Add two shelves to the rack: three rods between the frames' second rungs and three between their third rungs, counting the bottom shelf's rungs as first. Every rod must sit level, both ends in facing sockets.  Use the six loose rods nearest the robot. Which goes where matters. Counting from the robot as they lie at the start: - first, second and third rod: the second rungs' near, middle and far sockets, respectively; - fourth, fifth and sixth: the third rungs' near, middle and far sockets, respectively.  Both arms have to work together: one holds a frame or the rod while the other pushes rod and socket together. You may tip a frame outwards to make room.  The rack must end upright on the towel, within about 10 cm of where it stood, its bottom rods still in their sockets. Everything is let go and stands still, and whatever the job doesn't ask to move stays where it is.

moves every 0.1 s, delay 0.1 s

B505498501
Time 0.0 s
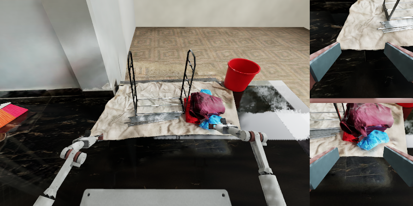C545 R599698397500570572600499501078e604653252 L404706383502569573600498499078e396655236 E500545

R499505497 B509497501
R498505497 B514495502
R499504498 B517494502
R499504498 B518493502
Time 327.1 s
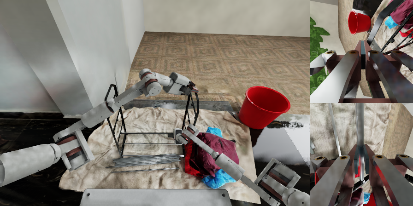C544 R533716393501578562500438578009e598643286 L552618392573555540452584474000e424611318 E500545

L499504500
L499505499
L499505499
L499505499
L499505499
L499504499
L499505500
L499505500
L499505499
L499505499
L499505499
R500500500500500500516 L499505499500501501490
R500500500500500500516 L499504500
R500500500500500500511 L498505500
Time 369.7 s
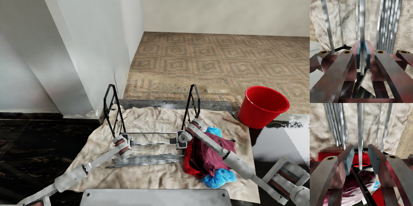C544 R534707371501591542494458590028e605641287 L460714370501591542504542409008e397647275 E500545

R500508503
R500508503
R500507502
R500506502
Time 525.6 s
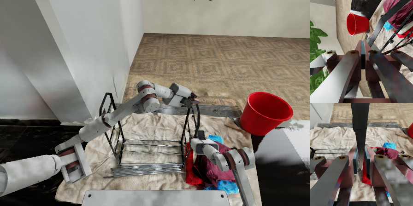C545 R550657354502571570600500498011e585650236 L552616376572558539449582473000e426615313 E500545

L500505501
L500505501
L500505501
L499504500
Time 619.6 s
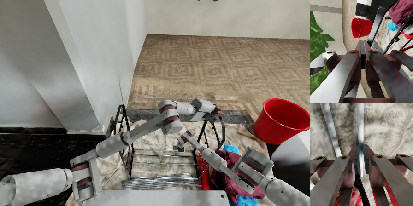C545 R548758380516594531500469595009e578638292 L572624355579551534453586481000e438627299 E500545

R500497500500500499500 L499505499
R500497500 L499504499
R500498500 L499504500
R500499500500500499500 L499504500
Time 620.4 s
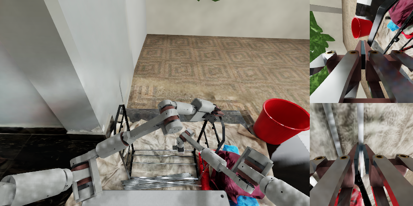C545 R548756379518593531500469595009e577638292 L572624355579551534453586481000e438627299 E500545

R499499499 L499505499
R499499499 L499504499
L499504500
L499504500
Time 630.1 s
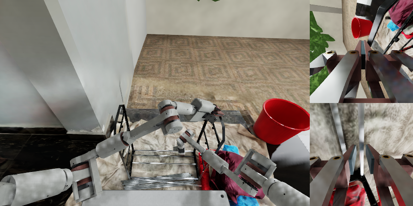C545 R549755377520593530501469595019e581640290 L572624355579551534453586481000e438627299 E500545

R496489497 L499504500
R496487496 L499504500
R496487496 L499505499
R496489496 L499505499
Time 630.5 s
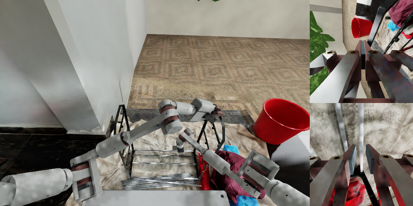C545 R547750375520593530501469595019e583641289 L572624355579551534453586481000e438627300 E500545

R498494498 L499504500
L499504500
L499504499
L499505499
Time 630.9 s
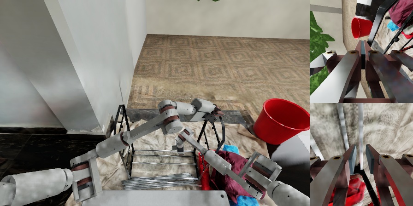C545 R547749375520593530501469595019e584641288 L572624355579551534453586481000e438627299 E500545

L499505500
L499504500
L499504499
L499505499
L500504500
L499504500
L499505499
L499505499
L499504499
R497501496498500501500 L499504500
R494502491496500502500 L499505499
R493503491496500502500 L499505499
R494503492497499502500 L499504500
R497501495 L499504500
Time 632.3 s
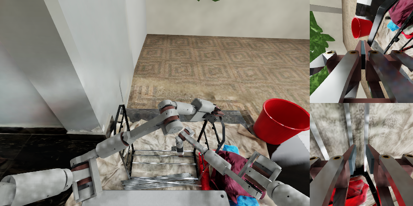C545 R544750372517595526501474596019e584641288 L572624355579551534453586481000e438627299 E500545

R497502495498500501500 L499504499
R496503494497500501500 L499504499
R496502494497499501500 L499505500
R496502495497499501500 L499505500
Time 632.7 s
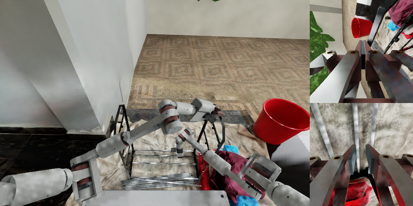C545 R543751369515596522501477597019e583641288 L572624355579551534453586481000e438627299 E500545

R497503495 L499504499
R497501498499500501500 L499504500
R499502499498500501500 L499504500
R500504499498500501500 L499505499
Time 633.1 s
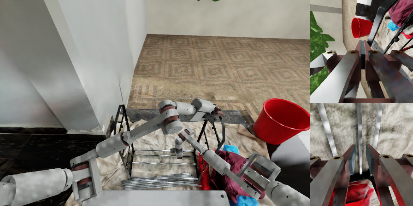C545 R542752367514597519501480598019e582641288 L572624355579551534453586481000e438627299 E500545

R499504500498500501500 L499505499
R499504500 L499504500
R499504500498500501500 L499504500
R500503499 L499505499
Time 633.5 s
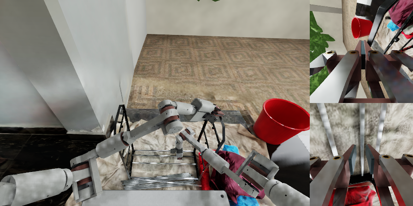C545 R542754367513598516501483599019e581640290 L572624355579551534453586481000e438627299 E500545

R501502501 L499504499
R500503501499499501500 L499504500
R500504501 L499505500
R501504501498500501500 L499505499
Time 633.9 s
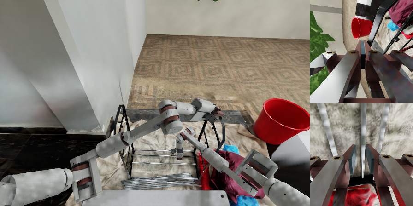C545 R542755367511598515501484599019e580639291 L572624355579551534453586481000e438627299 E500545

R501504501 L499504499
R500503502 L499504500
R500503501499500500500 L499505500
L499505499
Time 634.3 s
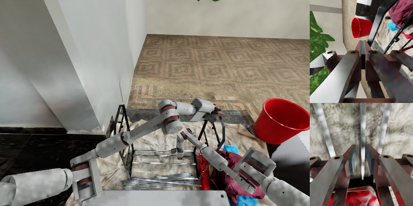C545 R543757368511599513501487599019e578638292 L572624355579551534453586481000e438627299 E500545

L499504499
L499504500
L499505500
L499504499
L499504499
L499505500
L499504500
L499504499
L499505499
L499504499
L499504499
L499505500
R500501501 L499504500
R500501502 L499504499
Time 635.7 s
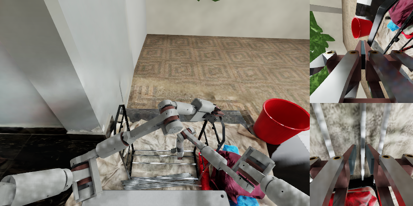C545 R543757368511599513501487599019e577637292 L572624355579551534453586481000e438627299 E500545

R500501503 L499505499
R500501503 L499505500
R500502502 L499504500
R500503501 L499504499
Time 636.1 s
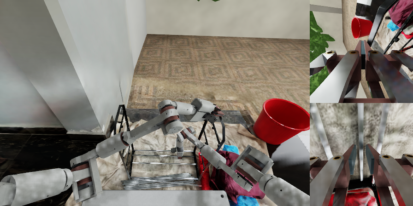C545 R543757369511599513501487599019e576636293 L572624355579551534453586481000e438627299 E500545

R501504501 L499505499
R501504501 L499505500
R500502500 L499504500
R500502500 L499504499
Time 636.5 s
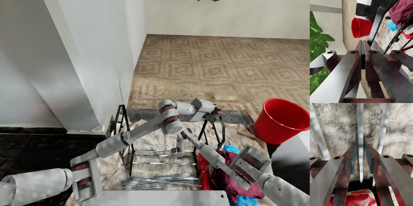C545 R543759369511599513501487599019e574635294 L572624355579551534453586481000e438627299 E500545

R500504501 L499504499
R500503500 L499505500
L499505500
L499504499
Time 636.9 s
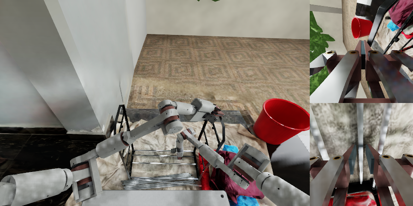C545 R543759369511599513501487599019e573635294 L572624355579551534453586481000e438627299 E500545

L499504499
L499505500
L499505500
L499504499
L499504499
L499505499
L499504500
L499504500
L499505499
L499505499
L499504500
L499504500
R500501500 L499505499
L499504499
L499504500
R500501500500500500482 L499505500
R501501500500500500482 L499505499
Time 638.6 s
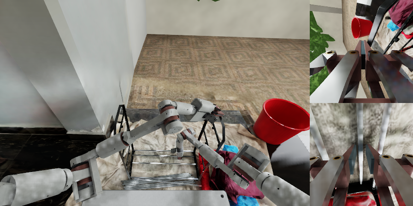C545 R543760369511599512501488599010e573635294 L572624355579551534453586481000e438627299 E500545

R500500500500500500491 L499504499
R500500500500500500493 L499504500
R500501500500500500493 L499504499
R500500500500500500493 L499505499
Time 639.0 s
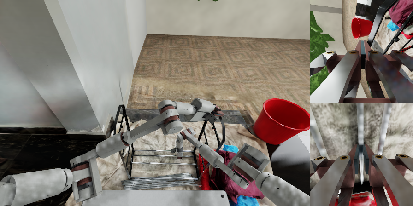C545 R542760370510599513501487599008e573635294 L572624355579551534453586481000e438627299 E500545

L499505500
L499504500
L499504499
L499505499
L499505500
L499504500
L499504499
L499505499
L499504500
L499504500
L499505499
L499505499
L499504499
L499504500
L499505500
R499500500 L499505499
R499499500 L499504499
R499497500 L499504500
R500495500500500499493 L499504500
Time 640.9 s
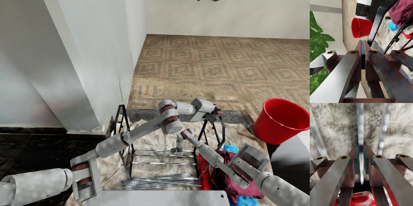C545 R542759370510599513501487599008e573635294 L572624355579551534453586481000e438627299 E500545

R500494500 L499505499
R499493500501500498493 L499505499
R499493500 L499504500
R499494500501500498493 L499504500
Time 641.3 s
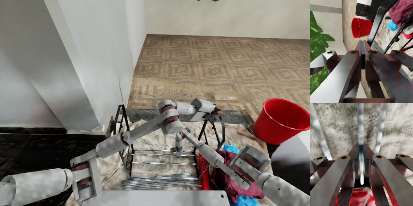C545 R542756370513598514501486599008e574635294 L572624355579551534453586481000e438627299 E500545

R500497500 L499504499
L499505499
L499505500
L499504500
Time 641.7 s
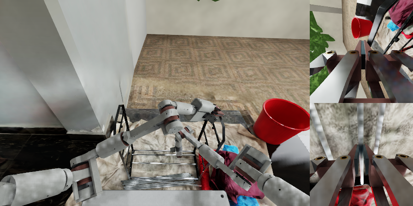C545 R542755370514598514501485599008e575636293 L572624355579551534453586481000e438627299 E500545

L499504499
L499504499
L499504499
L499505500
L499505500
L499504499
L499504499
L499504500
L499505500
R500497501 L499505499
R500495500501500499493 L499504499
R500494500502500498493 L499504500
R501495500502499498493 L499504500
R501495500502499498493 L499505499
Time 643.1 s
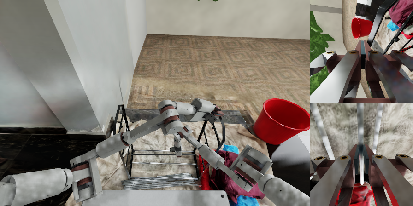C545 R542753370516597517500483599008e576637293 L572624355579551534453586481000e438627299 E500545

R501495500501500498493 L499505499
R502495500501500498493 L499505500
R504495500502500498493 L499504500
R504495500 L499504499
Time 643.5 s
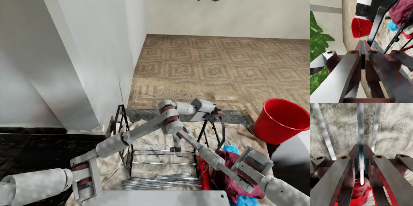C545 R543751370519596519500481598008e578638292 L572624355579551534453586481000e438627299 E500545

R505496500501500499493 L499504499
R505496500502500498493 L499505500
R505496500 L499505500
R503497500 L499504499
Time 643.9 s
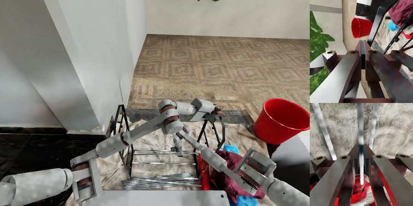C545 R545749369521596521499479598008e580639291 L572624355579551534453586481000e438627299 E500545

L499504499
L499505499
L499504500
L499504500
L499504499
L499505499
L499505499
L499504500
L499504500
L499505500
L499504499
L499505499
R500495500501500500493 L499505499
R501489500 L499504500
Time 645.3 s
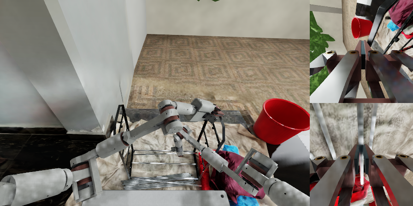C545 R545748369521595521499478598008e582640290 L572624355579551534453586481000e438627299 E500545

R501487500502500501493 L499504500
R501486500 L499504499
R502487499501500501493 L499505499
R500486500502500501493 L499505500
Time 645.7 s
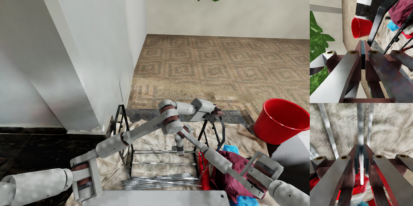C545 R545742369520595523499476597008e587641289 L572624355579551534453586481000e438627299 E500545

R497488497 L499504500
R494491495502499501493 L499504499
R494494497 L499505499
R494495495 L499505500
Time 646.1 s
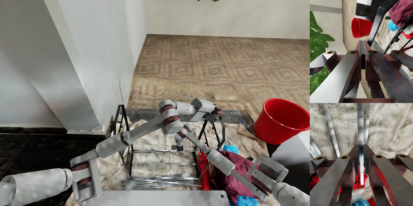C545 R544738368519595526498474597008e589642287 L572624355579551534453586481000e438627299 E500545

R491494494 L499504500
R491494495502500500493 L499504499
R491493493 L499505499
R492493491 L499505500
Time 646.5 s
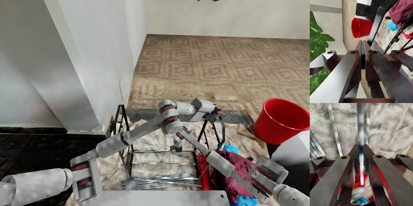C545 R541735365519594527499473596008e589643286 L572624355579551534453586481000e438627300 E500545

R494494493501500501493 L499504500
R496493492 L499504499
R498491490501500500493 L499505499
R498492492 L499505500
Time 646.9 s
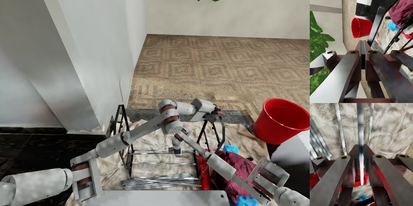C545 R538731362518594528499471596008e590645283 L572624355579551534453586481000e438627300 E500545

R499493491501501501493 L499504499
R499491491 L499504499
R500492491501500500493 L499505500
R499491491e503505491 L499505500
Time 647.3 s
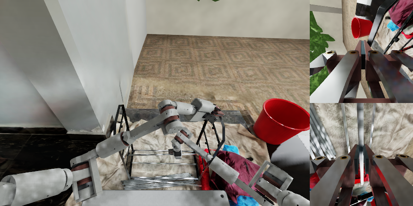C545 R538728358518594530500470595008e592646281 L572624355579551534453586481000e438627300 E500545

R499491490501501500493 L499504499
R498492491 L499504499
R499496495 L499505499
L499505500
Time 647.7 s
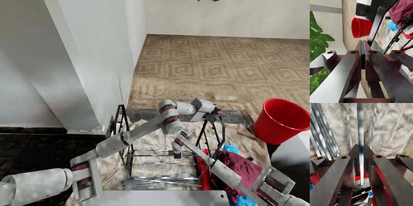C545 R537725354518593530500469595008e593647278 L572624355579551534453586481000e438627300 E500545

L499504500
L499504499
L499504499
L499505500
L499505500
L499504499
L499504499
L499504500
L499505500
L499505499
L499504499
R501498500501500501493 L499504500
R502497500 L499505500
R504497500 L499505499
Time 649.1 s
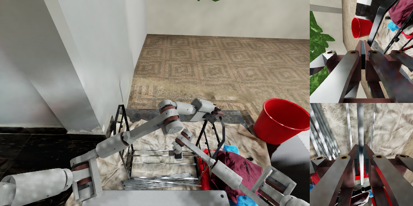C545 R538724354518593531501468595008e594647278 L572624355579551534453586481000e438627299 E500545

R503496500 L499504499
R503496500500499501493 L499504500
R502497501 L499504500
R503497501 L499505499
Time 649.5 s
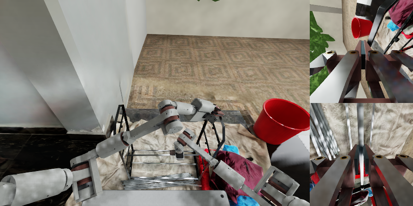C545 R539723354517593531500468595008e596648278 L572624355579551534453586481000e438627299 E500545

R503496500500500501493 L499505499
R502498500 L499504499
L499504500
L499504500
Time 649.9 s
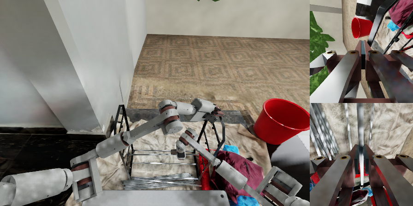C545 R540722355516594531500468595008e598648277 L572624355579551534453586481000e438627299 E500545

L499505499
L499505499
L499504500
L499504500
L499505499
L499504499
L499504500
L499504500
L499505499
L499505499
L499504500
L499504500
R500501500 L499504499
R500501499 L499504499
L499505500
R501501499 L499505500
L499504499
R502501500 L499504499
L499504500
R502500500 L499505500
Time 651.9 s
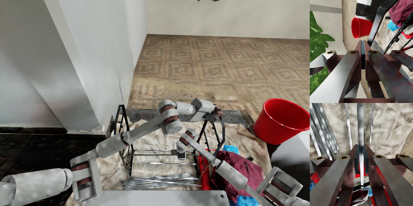C545 R541722354516594531501468595008e598648277 L572624355579551534453586481000e438627300 E500545

R502500499 L499505499
R502500499 L499504499
L499504500
L499504500
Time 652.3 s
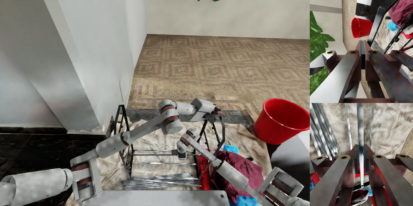C545 R541722354516594531501468595008e599648277 L572624355579551534453586481000e438627299 E500545

L499504499
L499505499
L499505500
L499504500
L499504499
L499504499
L499505500
L499505500
L499504499
L499504499
L499505500
R500501501 L499504500
L499504499
L499505499
L499505500
R501500500 L499504500
R501501501 L499504500
L499505499
R501500500 L499505499
L499504500
R502500500 L499504499
L499505499
L499505500
L499504500
L499504499
L499505499
L499505500
L499504500
L499504499
L499504499
L499504500
L499505500
L499505499
L499504499
L499504500
L499505500
R501500500 L499505499
R502500500 L499504499
L499504500
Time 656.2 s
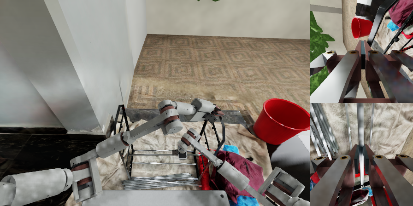C545 R542722354516594531501468595008e599648277 L572624355579551534453586481000e438627299 E500545

R501501500 L499505500
R502501500 L499504499
L499504499
R502500500 L499505500
R502500500 L499505500
L499505499
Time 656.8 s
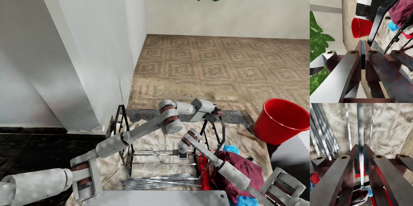C545 R542722354515594532500468595008e600648277 L572624355579551534453586481000e438627299 E500545

L499504499
L499504500
L499504500
L499505499
L499505499
L499504500
L499505500
L499505500
L499504500
L499504499
L499504499
L499505500
R499500500 L499505500
L499504500
R498501500 L499504500
R498501500 L499505500
L499504499
R498500500 L498504499
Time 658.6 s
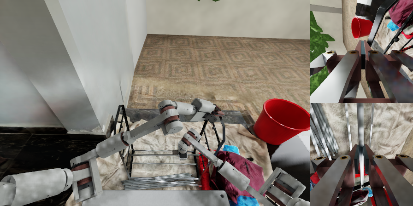C545 R542723354515594531500468595008e600648276 L573624355579551534453586481000e438627300 E500545

L499504500
L499505500
R500500499 L499505500
R501501499 L499504500
R501500500 L499504500
L499504500
L499504499
L499505499
L499504500
L499504500
L499505500
L499504500
L499504500
L499504500
L499504499
L498504500
L499505500
L499505500
L499504500
L499504499
L499504499
R499500500 L499504500
R499499500 L499505500
L499505500
R499500500 L499504499
L499504500
R500500500 L499504500
R501500500 L499505499
L498505500
R501500500 L499504500
L499504500
L499504500
L499505499
L499505500
L499504500
L499504499
L499505499
L498505500
L499504500
L499504500
L499504499
L499504500
L499504500
L499505500
R500500500 L499505500
R501500499 L499504499
L499504499
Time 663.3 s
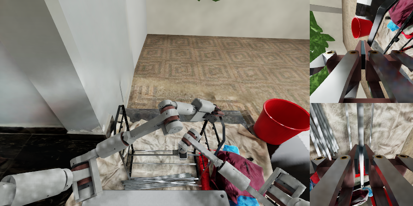C545 R542722354515594532500468595008e600648276 L573624355579551534453586481000e438627300 E500545

L499504500
R501500500 L499504500
L498504500
L498505500
L499505500
L499504500
L499504500
L499504500
L499505500
L499504500
L499504499
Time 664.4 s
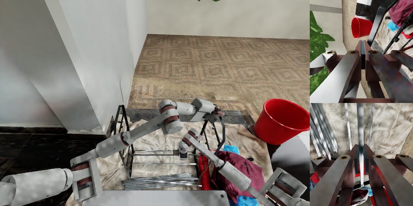C545 R543722354515594532501468595008e600648276 L573624355579551534453586481000e438627300 E500545

L499504499
L499504500
L499504500
L499504500
L499505500
R501500500 L499504500
L499504500
R501500500 L499505500
R501500500 L498504499
R502501500 L498504499
R502501500 L499505500
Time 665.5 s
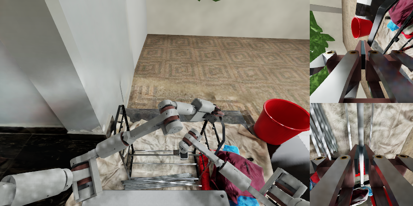C545 R544722354516594531500468595008e601648276 L572624354579551534453586481000e438627300 E500545

L499504500
R501500499 L499504500
L499505500
L499505500
L499504500
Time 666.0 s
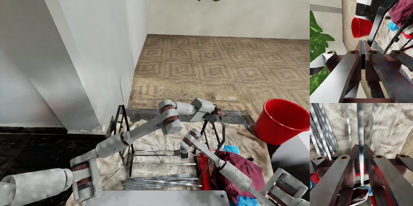C545 R544723354516594531500468595008e601648276 L573624354579551534453586481000e438627300 E500545

L499504499
L499504500
L499505500
L499504500
L499504500
L499504499
L499505499
L499505500
L499504500
L499504500
L500501501
L502497501
L503495502
L503494502
L501490501
